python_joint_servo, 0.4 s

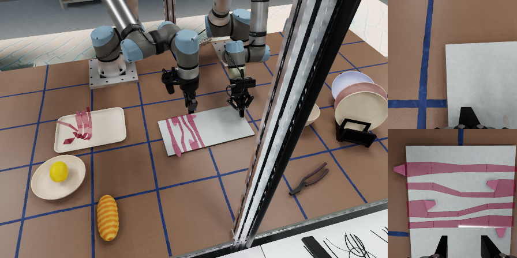R joints 108 -69 92 -113 -90 104, 550 -62 156, 0 0 -100, -100 -5 0, 36. L joints -98 -115 -135 16 94 -7, 527 189 30, 57 0 -82, 0 -100 1, 0. Camera 1324 -241 918, -65 16 -75, 25 97 0
right.servo_j([1.879, -1.204, 1.606, -1.979, -1.579, 1.820])
right.gripper.move(0.036)
left.servo_j([-1.705, -2.012, -2.362, 0.278, 1.643, -0.120])
left.gripper.move(0.000)

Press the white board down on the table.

right.servo_j([1.757, -0.977, 1.386, -1.880, -1.565, 1.699])
left.servo_j([-1.706, -2.031, -2.361, 0.295, 1.644, -0.121])
